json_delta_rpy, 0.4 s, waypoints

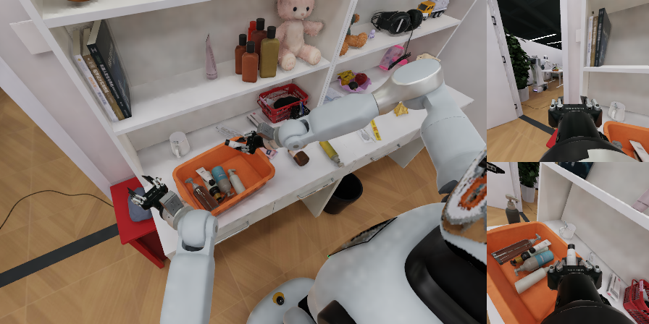R 648 -82 173, 71 33 -62, 63 -69 36, 30. L 614 323 265, 93 33 -18, 34 -94 0, 56. Camera 86 246 895, 51 -33 -79, -55 -84 0

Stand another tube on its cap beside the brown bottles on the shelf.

{"right": {"position": {"x": 15.4, "y": -9.9, "z": 71.5}, "rotation": {"roll": -23.6, "pitch": -5.3, "yaw": 26.5}, "grip": 0.01}, "left": {"position": {"x": 0.0, "y": 0.0, "z": -0.1}}}
